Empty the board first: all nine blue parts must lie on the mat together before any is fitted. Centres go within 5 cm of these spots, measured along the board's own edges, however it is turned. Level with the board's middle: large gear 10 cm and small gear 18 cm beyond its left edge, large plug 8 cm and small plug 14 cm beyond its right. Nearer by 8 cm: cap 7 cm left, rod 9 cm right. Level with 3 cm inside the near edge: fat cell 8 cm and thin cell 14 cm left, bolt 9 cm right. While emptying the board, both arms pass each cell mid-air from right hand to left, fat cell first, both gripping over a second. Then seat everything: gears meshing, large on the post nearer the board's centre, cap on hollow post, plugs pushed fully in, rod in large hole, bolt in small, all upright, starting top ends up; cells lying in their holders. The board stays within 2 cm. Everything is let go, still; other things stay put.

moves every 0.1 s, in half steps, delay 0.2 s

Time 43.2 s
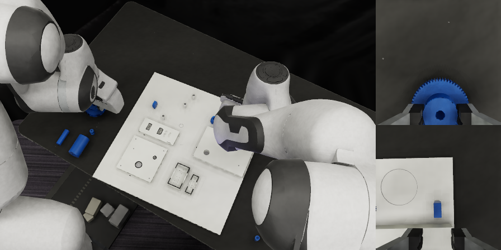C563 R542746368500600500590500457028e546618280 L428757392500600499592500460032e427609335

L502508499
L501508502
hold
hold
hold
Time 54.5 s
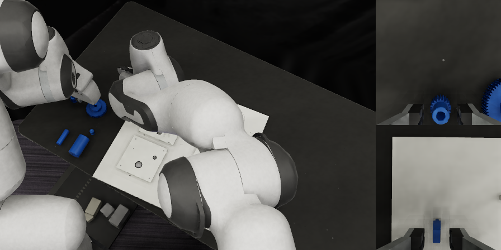C563 R473755394500600500592500461025e514647298 L410757401500600500592500460033e419612339

R500506500 L500456496
L501466497
R501502502500500500475 L501486497
R501500502502500499475 L499494498
R501500502500500500489
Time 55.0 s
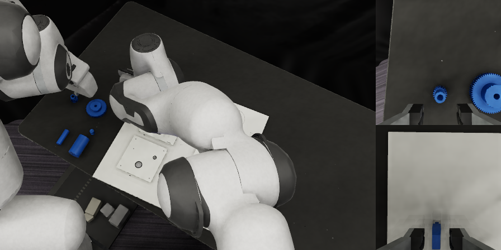C563 R473757394500600500592500461012e514649298 L410748401501600500591499460033e420607333

R500500500500500500493
R499500498500500500493
R499500498500500500493
R499488498 L508496486
R499476498 L514494473
R511448491 L529494446495500503500
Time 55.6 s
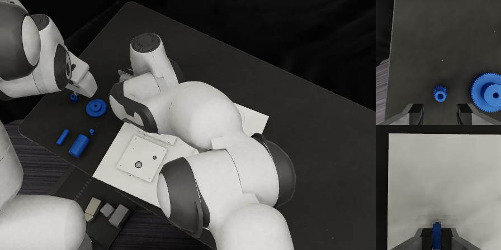C563 R473757395500600500592500461008e515646298 L410748400500600499592499460033e421606331

R525430483 L536494431491500505500
R567442456 L548496412491500505500
R598466434 L552496405493500504500
R618494420 L544502412493498504500
R614498422 L538506427491498505500
